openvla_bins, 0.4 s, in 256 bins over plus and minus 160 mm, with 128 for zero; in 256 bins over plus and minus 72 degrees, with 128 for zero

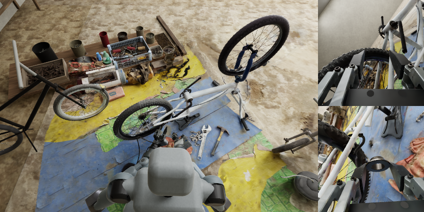R 131 238 1445, -6 -31 95, 58 76 28, 43. L 40 143 1252, 41 -81 42, 57 59 57, 44. Camera 1635, 0 -52 -85

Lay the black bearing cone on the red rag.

139 159 140 99 121 125 0 128 128 128 128 128 128 113
